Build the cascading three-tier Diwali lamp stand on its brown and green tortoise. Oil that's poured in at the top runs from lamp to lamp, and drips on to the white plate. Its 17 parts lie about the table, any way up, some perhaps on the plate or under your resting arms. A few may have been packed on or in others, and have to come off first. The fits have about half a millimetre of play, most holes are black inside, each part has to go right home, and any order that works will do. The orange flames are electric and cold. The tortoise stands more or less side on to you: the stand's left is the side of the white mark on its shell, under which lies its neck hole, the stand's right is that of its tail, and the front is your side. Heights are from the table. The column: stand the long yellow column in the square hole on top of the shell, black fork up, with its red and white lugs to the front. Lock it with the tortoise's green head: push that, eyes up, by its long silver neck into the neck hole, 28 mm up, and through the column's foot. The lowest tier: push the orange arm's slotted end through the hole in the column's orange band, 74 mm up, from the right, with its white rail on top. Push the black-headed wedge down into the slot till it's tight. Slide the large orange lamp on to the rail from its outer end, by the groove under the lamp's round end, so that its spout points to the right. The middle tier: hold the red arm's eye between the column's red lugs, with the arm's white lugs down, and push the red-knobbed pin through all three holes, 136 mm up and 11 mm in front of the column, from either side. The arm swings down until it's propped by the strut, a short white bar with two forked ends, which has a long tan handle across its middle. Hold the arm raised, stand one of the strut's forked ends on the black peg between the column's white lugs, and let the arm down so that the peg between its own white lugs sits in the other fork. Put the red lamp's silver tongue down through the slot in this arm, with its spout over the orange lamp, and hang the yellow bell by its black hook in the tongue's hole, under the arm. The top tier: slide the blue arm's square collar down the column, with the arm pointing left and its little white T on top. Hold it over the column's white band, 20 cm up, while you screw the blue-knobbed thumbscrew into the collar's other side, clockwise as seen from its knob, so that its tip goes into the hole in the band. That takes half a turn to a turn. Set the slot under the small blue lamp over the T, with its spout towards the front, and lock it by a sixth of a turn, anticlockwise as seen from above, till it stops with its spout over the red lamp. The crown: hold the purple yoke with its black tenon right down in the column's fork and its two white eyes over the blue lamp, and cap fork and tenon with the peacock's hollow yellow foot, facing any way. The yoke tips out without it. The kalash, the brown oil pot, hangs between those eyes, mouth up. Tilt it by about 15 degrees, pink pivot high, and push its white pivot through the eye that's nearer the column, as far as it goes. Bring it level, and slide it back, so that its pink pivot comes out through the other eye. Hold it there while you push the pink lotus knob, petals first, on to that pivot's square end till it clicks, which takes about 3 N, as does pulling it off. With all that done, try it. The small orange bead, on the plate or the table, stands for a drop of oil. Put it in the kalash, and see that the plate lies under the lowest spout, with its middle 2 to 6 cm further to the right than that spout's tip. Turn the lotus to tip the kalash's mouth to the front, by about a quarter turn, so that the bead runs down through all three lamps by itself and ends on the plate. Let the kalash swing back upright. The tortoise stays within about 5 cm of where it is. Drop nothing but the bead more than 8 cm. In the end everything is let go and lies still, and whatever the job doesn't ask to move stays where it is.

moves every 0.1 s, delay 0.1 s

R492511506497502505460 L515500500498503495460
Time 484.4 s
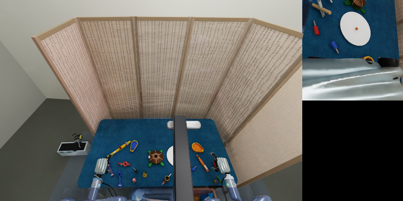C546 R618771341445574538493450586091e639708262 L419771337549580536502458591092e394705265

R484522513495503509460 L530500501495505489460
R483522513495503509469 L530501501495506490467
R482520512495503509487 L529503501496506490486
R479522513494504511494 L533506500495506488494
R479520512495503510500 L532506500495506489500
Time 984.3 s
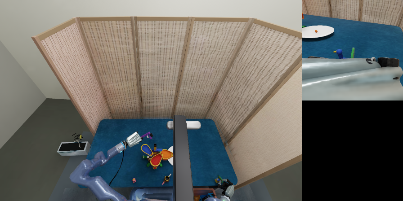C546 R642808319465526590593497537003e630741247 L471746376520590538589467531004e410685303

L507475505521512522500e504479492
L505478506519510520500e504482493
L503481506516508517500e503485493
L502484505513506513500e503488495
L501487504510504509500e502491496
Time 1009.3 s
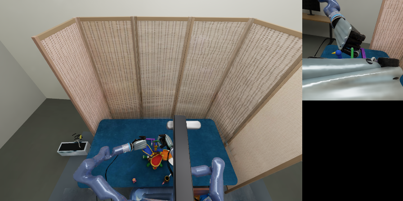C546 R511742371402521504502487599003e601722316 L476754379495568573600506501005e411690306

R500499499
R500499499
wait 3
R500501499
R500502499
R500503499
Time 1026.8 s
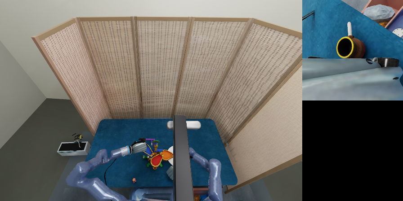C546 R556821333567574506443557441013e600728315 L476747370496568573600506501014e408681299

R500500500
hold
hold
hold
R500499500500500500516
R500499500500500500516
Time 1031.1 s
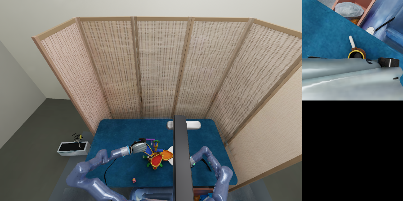C546 R562809330531595489419520444052e612733306 L476747370496568573600506501014e408681299

R505516498
R504513498
R502510498
R500506498500500500485
R498504498500500500485
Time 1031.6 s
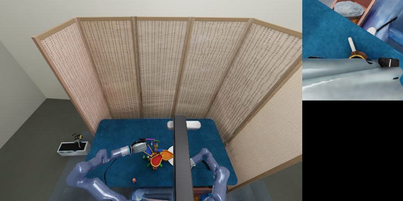C546 R563816330531595489419520444052e609736306 L476747370496568573600506501014e408681299

R498504500500500500485
R499503500500500500492
hold
hold
R500502500500500499467
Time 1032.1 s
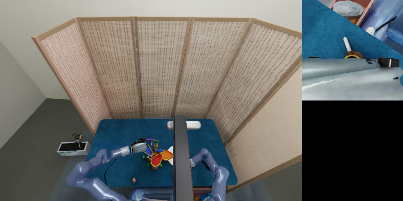C546 R563816329530595489419519444037e609737306 L476747370496568573600506501014e408681299

R500502500500500499468
R502502501500500499469
R502502501501500499470
R502502501501500499470
R503503501
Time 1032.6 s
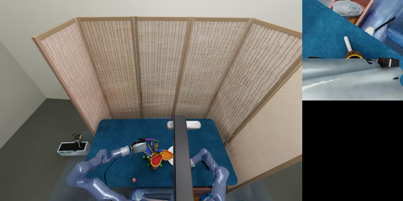C546 R562816329529595489420518444034e609737306 L476747370496568573600506501014e408681299

R503503502
R503497501
R503492501
R501483501
R499477501
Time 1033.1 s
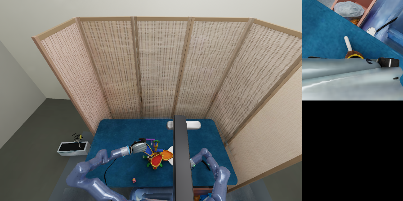C546 R563814329531594489420520444034e610735306 L476747370496568573600506501014e408681299

R499484501
R499494500
R499499499
hold
hold
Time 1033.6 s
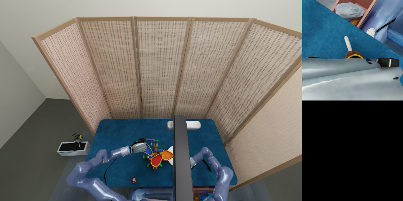C546 R563810329531595489420520444034e613733305 L476747370496568573600506501014e408681298

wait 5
L496507492493497498529
L493514483486494495529
L490520479483492495517
L489522480483492495505
L489523480483493495500
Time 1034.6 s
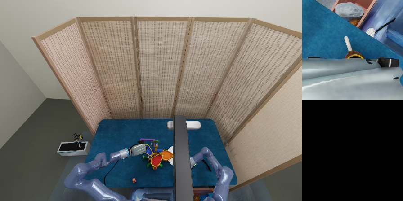C546 R563810329531595489419520444034e613733305 L474752364495580559600500508038e407681297

L489524479483493495500
L491526479483493494500
L491527479483493494500
L491528479483493494500
L490529479483493494500
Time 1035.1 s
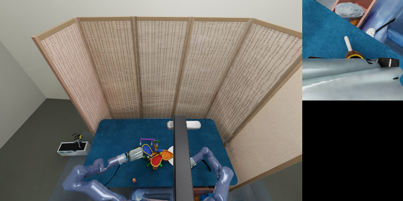C546 R563810329531595489419520444034e613733305 L469765353498595532598495521038e405683295

L490530479483493494500
L491530480484493495500
L495519488490496497500
L494519488490496497500
L492525484487495495500
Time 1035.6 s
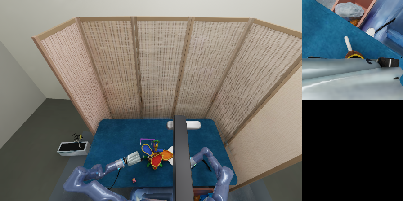C546 R563810329531595489419520444034e613733305 L465778345505600507594493533038e404690296

L494521486490496497500
L495520486490496497500
L494525484487495495500
L493523487490496497500
L495522487490496497500
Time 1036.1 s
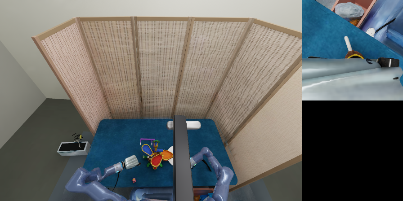C546 R563810329531595489419520444034e613733305 L462788338512599488591494542039e403696296

L494527484487495495500
L494525486489496497500
L496523487491496497500
L496523487490496496500
L495525486490496497500
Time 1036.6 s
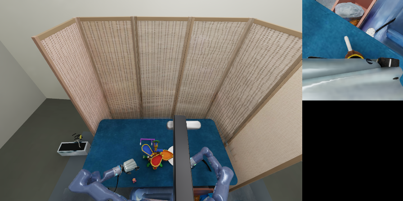C546 R563810329531595489419520444034e613733305 L459801331520593470587497550039e403706297

L497517491494498498500
L499513493496499498500
L500512494497499498500
L500511493497499499500
L500509494
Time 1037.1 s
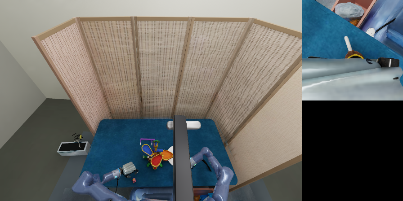C546 R563810329531595489419520444034e613733305 L458809327524589462585499553039e404714297

L500507496498499499500
L500507496
L500507496498499499500
L500507495
L500506496
